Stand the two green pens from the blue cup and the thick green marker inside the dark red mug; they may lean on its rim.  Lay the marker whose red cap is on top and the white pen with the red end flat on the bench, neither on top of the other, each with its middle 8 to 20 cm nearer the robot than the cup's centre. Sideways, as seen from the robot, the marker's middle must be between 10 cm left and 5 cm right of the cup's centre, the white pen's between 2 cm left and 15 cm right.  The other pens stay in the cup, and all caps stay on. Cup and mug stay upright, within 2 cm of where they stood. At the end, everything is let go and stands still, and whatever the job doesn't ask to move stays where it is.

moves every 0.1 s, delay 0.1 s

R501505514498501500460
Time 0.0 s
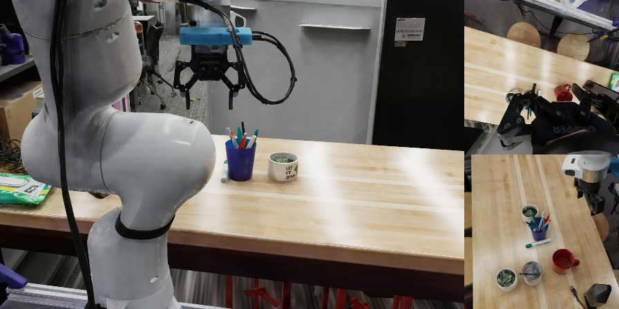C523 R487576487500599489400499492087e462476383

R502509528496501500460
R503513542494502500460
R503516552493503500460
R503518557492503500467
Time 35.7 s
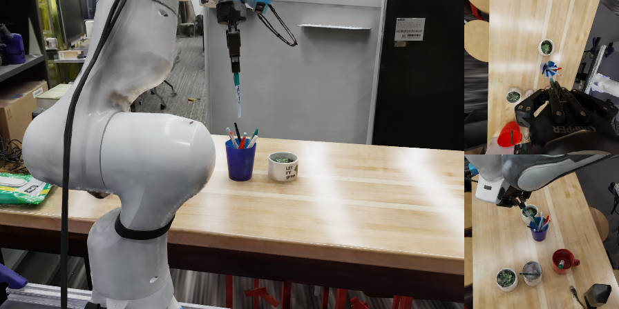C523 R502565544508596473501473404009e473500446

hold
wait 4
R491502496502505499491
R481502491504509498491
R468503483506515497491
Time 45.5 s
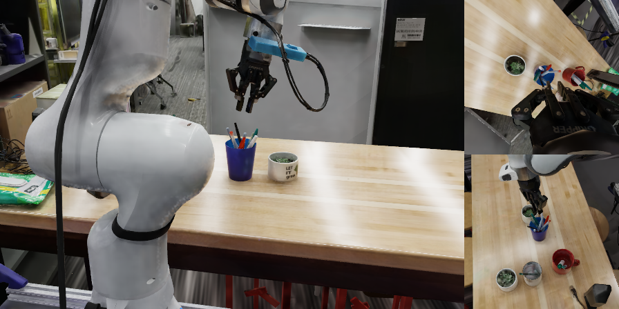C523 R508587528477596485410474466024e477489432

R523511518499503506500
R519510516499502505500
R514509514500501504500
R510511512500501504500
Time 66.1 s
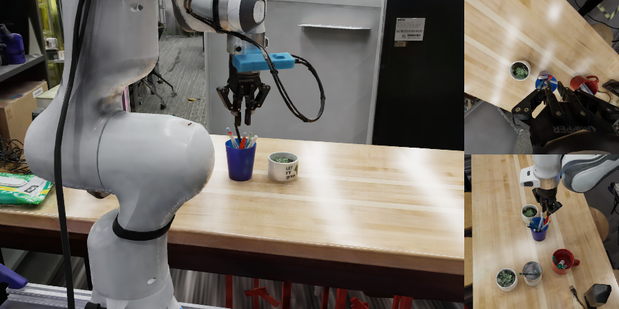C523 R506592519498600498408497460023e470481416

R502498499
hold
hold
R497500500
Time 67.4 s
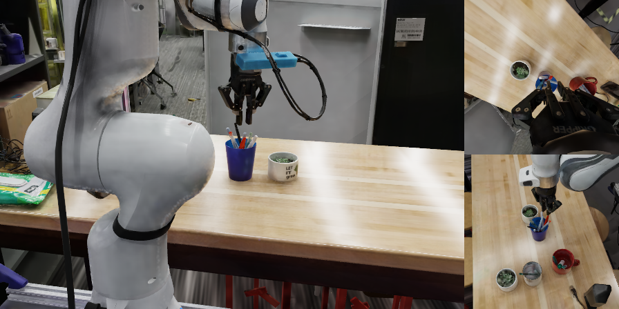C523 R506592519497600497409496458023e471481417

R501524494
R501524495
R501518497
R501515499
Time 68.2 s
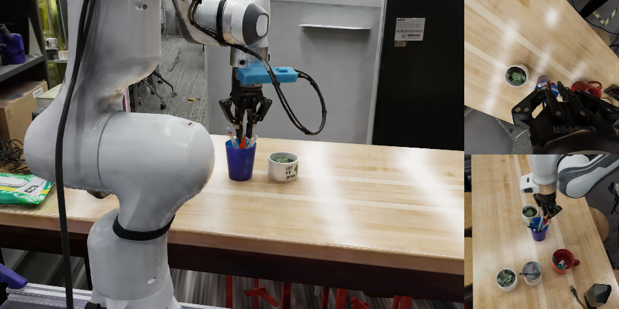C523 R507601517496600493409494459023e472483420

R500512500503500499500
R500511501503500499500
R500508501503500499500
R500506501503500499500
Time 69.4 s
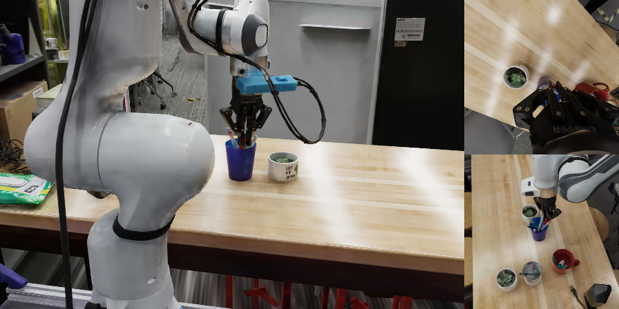C523 R507605517497600495409495459017e472483421

R498497499
R499497499
R499498499500500500483
R500499499500500500483
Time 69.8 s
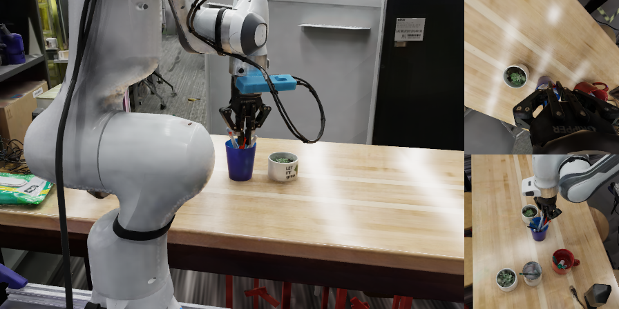C523 R507605517497600496409496459015e472483421

R500500499500500500486
R501501499500500500491
R501501500500500500491
R501501500500500500491
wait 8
R501497499
R502493497
R504484494
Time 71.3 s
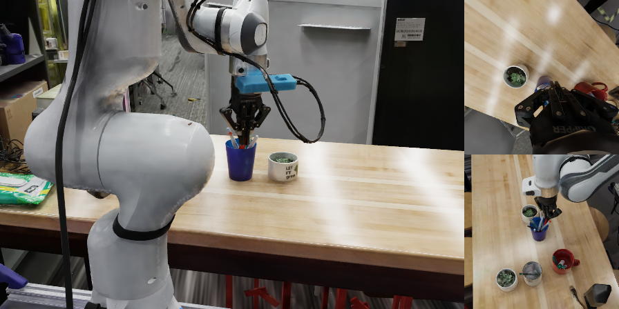C523 R507604517497600496409496459009e472483420

R505475491
R506464486
R506456481
R507451477
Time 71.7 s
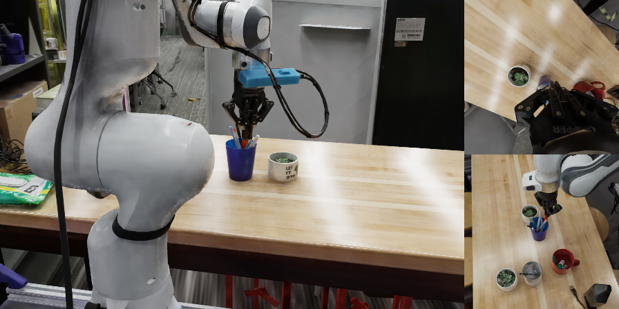C523 R509599516497600498409496459009e471481417

R508449476
R508446476
R508443477497499499491
R507444482497499499491
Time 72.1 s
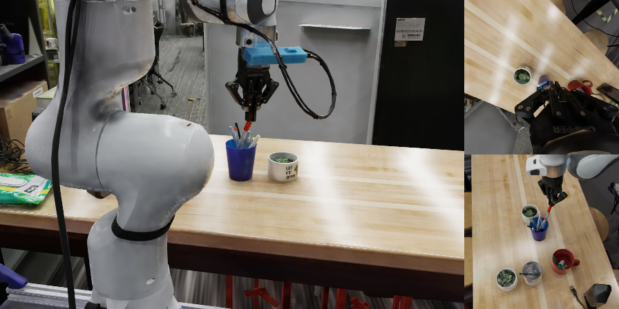C523 R510586511496600499409496459009e469478408

R507445486497499499491
R506461491497499499491
R506477494497499498491
R506489495496499498491
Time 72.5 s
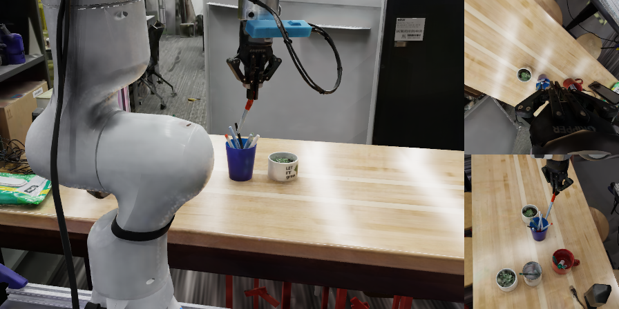C523 R511572508496600499409496459009e468477401

R505496496496500499491
R505496496496500499491
R505496497496500499491
R505496499497500499491
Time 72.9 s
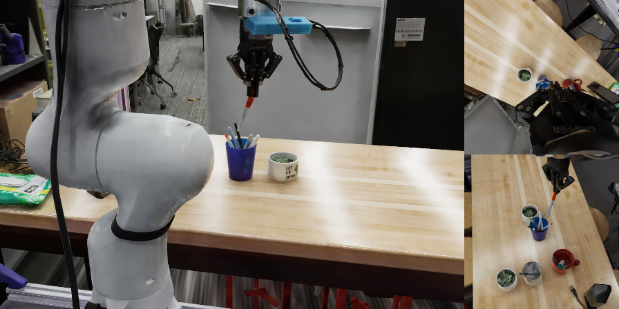C523 R511571507496600498409496459009e467477401

R504497501
R502499502
R500501502
R499501502
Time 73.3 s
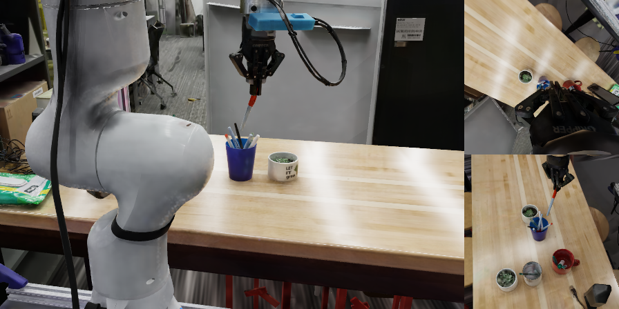C523 R513570507497600496409496458009e468477401

R498501502
hold
hold
hold
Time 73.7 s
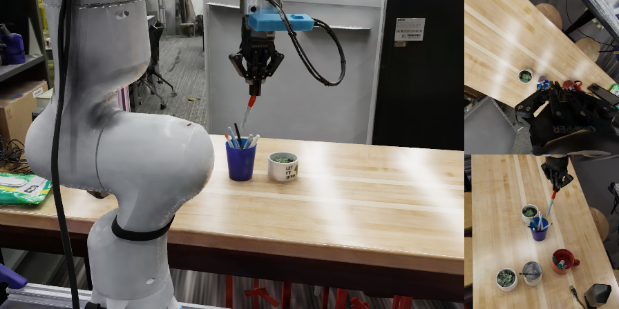C523 R512570507497600496409495458009e468477402

hold
hold
R501506493503498502491
R501512487507496505491
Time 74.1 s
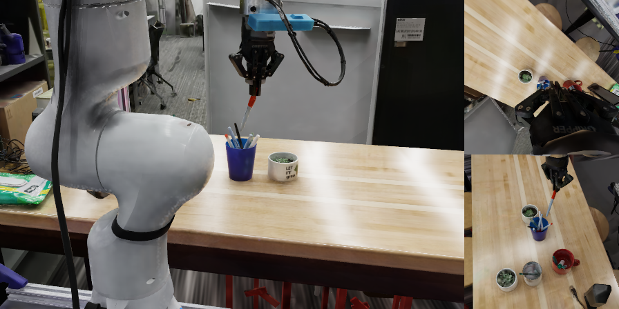C523 R512570507497600496409495459009e468477402

R502522478512492510491
R501529472518489513491
R501532466521488515491
R500533463523488515491
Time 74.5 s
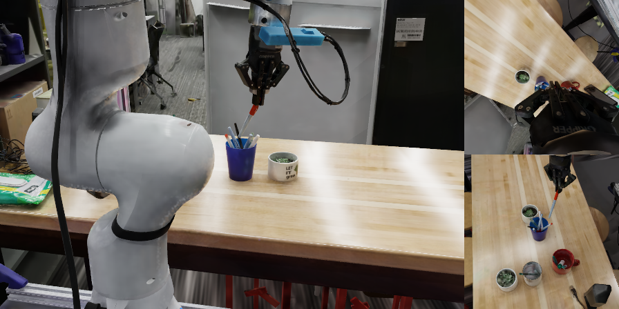C523 R514576503488599503413490452009e469477399

R497534468524488515491
R495536474524488514491
R491539484524488513491
R489542492524489513491
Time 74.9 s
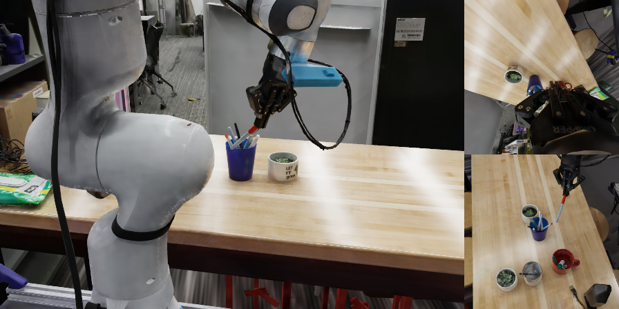C523 R514586494469593519421486440009e470476394

R488545499523489512491
R491549502522489511491
R493552503521489511491
R493552503521489512491
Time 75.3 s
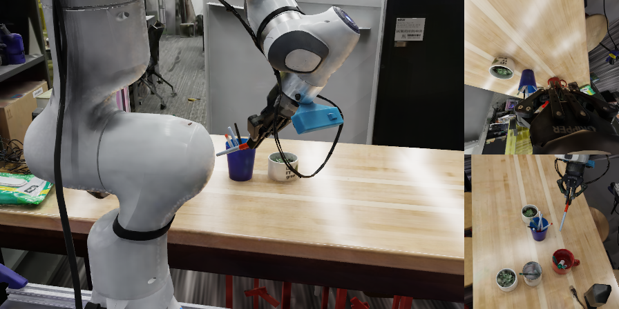C523 R509599493451580535432489428009e474478401

R493552503520489513491
R496549504520489512491
R502537505515492508491
R506534505512495505491
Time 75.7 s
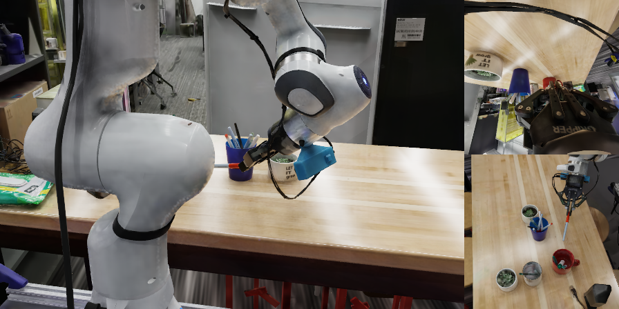C523 R505611492437566541441493420009e479482415

R507528505510497504491
R505524504509498504491
R504522503508498503491
R505517503507499502491
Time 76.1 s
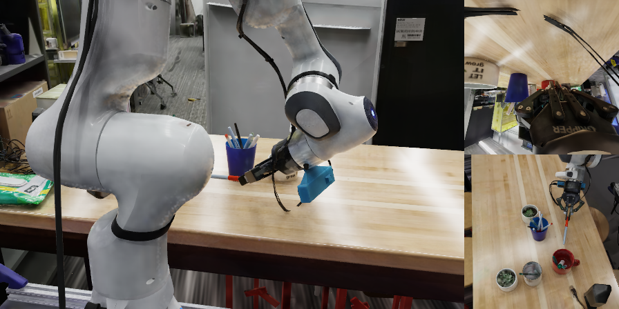C523 R505619493432560542445496416009e483488426

R505515503505500501491
R505512503504501500491
R504511503504502500491
R504511502504502500491
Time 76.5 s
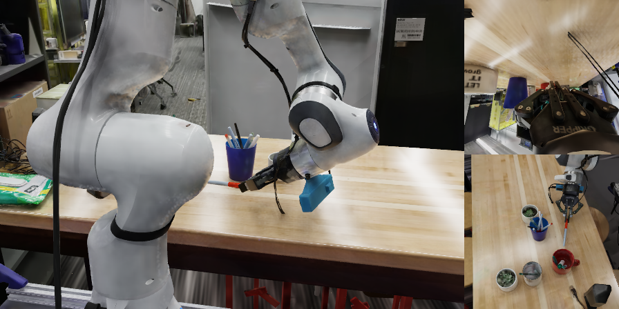C523 R505623493430558541447496415009e486491431

R504512501504502500491
R504512501504502501491
R504510501504502501491e513505500
R504507501504503500491e512503498
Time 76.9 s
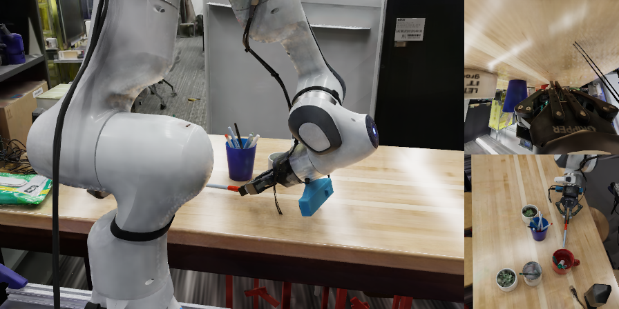C523 R505626493429558541448496415009e487492432

R505504501504503500491
R506503500504503499491
R506502501503502499491
R505502501503502499491
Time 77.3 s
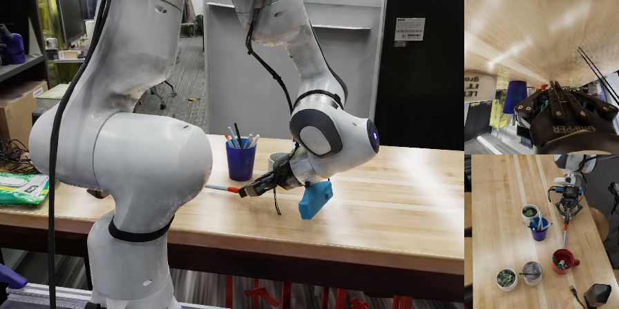C523 R505626494429557542447497415009e488493432

R504503501502502499491
R503503500
R502503499
R500503499
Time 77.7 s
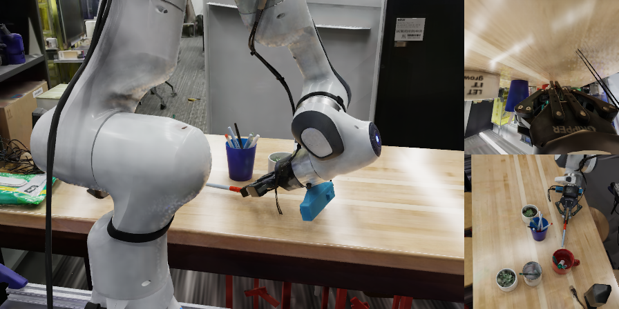C523 R506627494430556544446499416009e489493432

R499502499
R498501499
R499500499
R499500499
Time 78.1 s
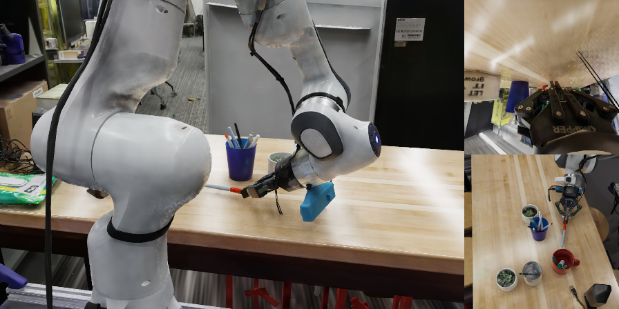C523 R506627494430556544446499416009e489493432

hold
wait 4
R500499500500500500516
R500499500500500500516
R499499500500500500515
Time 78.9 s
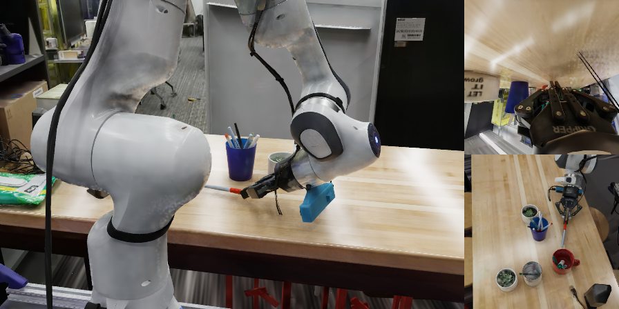C523 R506627494430556544446499416018e489493432

R500499500500500500506
hold
hold
hold
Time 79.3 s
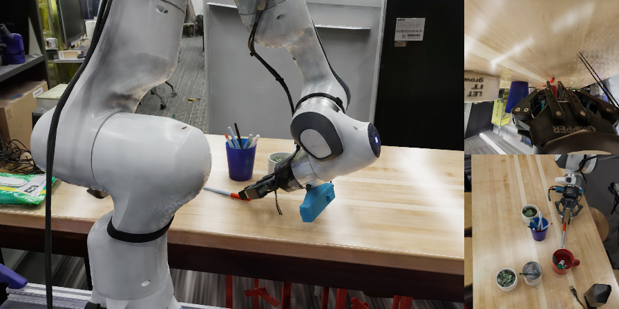C523 R506627494430556544446499416024e489493432

hold
hold
hold
hold
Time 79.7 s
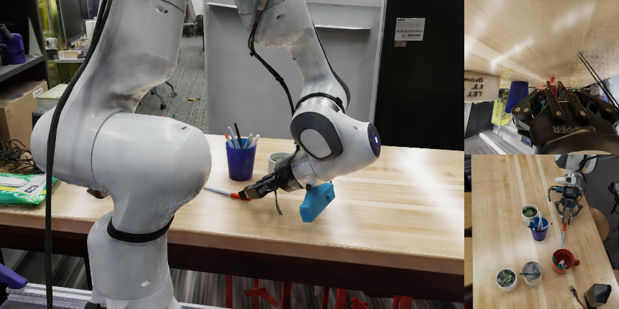C523 R506627494430556544446499416024e489493432

R501493499498503497496
R502487498495507495500
R503477497490511492500
R503469497487515490500
R501463498486517489500
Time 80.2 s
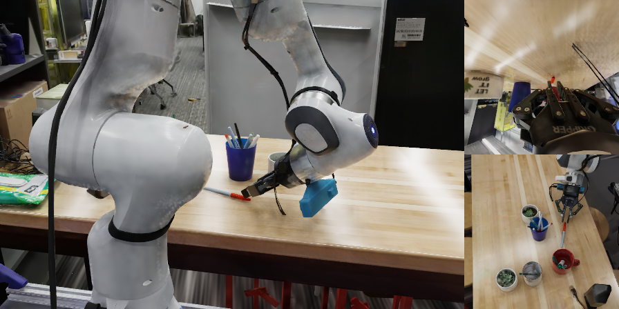C523 R509625494439564546439498421020e485489426

R498461498485517489500
R494463502484517489500
R492466506484517488500
R491469511484517488500
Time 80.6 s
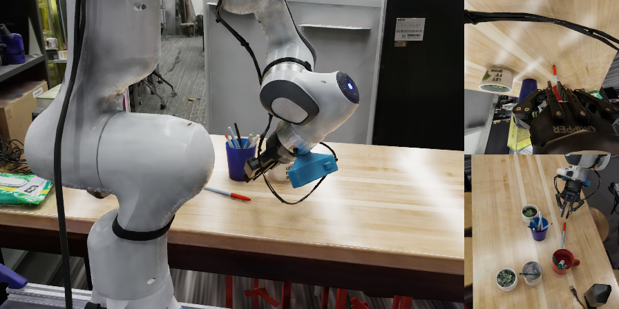C523 R509615496455578544426495433020e477481413

R490471515484517488500
R490473517485517488500
R492474518485518487500
R493474518485518487500
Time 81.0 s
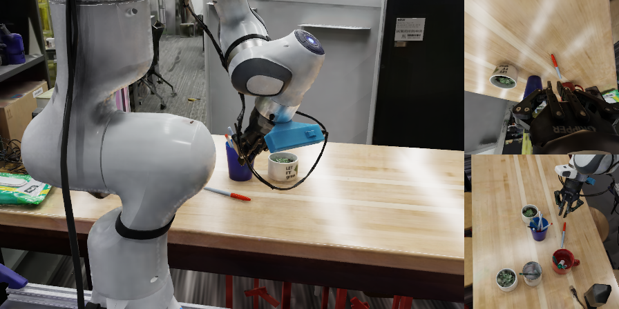C523 R506607501472589537415495448020e471477403

R494475518485518487500
R494475519485518487500
R496475520485519487500
R498477522485519487500
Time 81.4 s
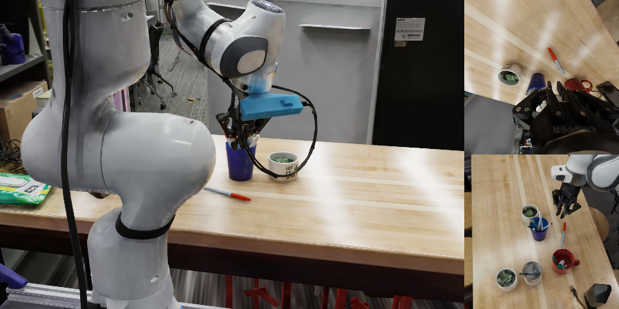C523 R502600506490596526407501463020e468477399

R499480523484519487500
R497484523482519488500
R497488525482519488500
R496492528481520487500
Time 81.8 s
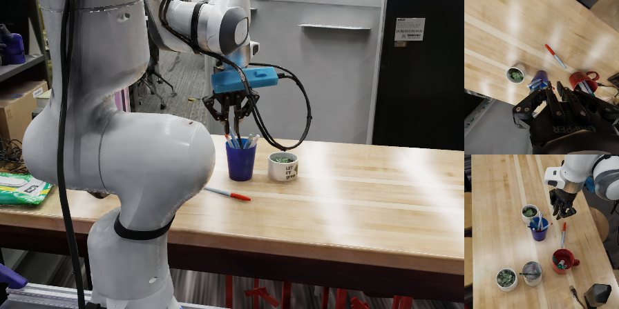C523 R498593512505599514403508479020e466477401

R497495530481519487500
R501499524485515490500
R501500524486513490500
R502500521486513491500
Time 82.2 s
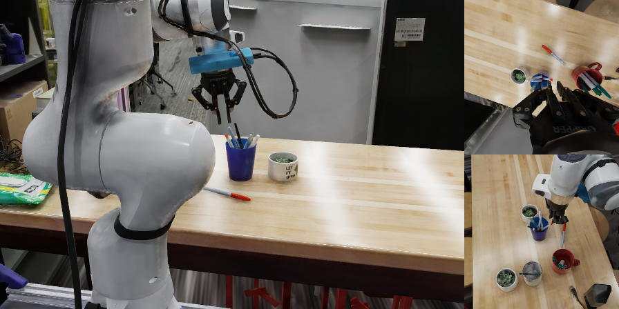C523 R494590518516599500402516492020e465479410

R501498519487512491500
R502499517489510492500
R503502515488511491500
R504505512486513489500
